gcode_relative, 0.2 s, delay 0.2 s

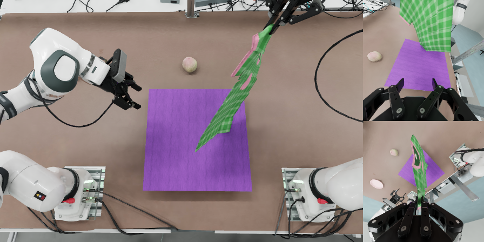R 316 -165 639, -28 31 -91, -76 -65 1, 12. L 292 198 310, -17 -64 -75, -96 -7 28, 84. Camera -39 31 1042, 32 2 -95, 0 -100 -2

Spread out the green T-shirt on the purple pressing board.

T1 G91 G1 X2.7 Y-3.2 Z4.1 A0.4 B0.4 C-1.5 S0.2
T2 G91 G1 X-0.6 Y0.2 Z-0.3 A0.1 B0.1 C0.0 S84.0
